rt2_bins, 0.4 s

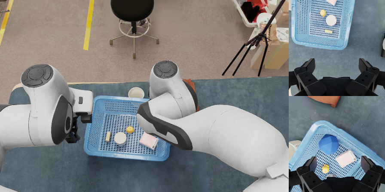R 435 -25 181, 0 0 -100, -86 -51 0, 85. L 334 257 325, 1 -3 -100, -100 -5 -1, 85. Camera 42 30 1137, 44 1 -90, 0 -100 -1

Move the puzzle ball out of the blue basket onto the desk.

0 131 133 120 113 133 151 0 128 128 128 128 128 128 0
